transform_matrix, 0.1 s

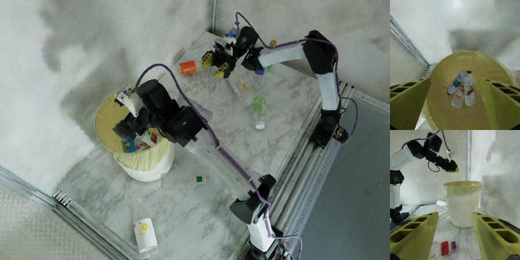R 472 -82 292, 17 98 9, 98 -17 -4, 57. L 537 275 384, 86 10 -51, 11 -99 -1, 81. Camera 128 518 1029, 29 -42 -86, -83 -56 -1
right matrix: 0.028 0.985 0.172 0.472 -0.096 -0.169 0.981 -0.082 0.995 -0.044 0.090 0.292; gripper: 0.057
left matrix: 0.504 0.108 0.857 0.537 0.043 -0.994 0.100 0.275 0.863 -0.013 -0.506 0.384; gripper: 0.081

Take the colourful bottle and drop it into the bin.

done
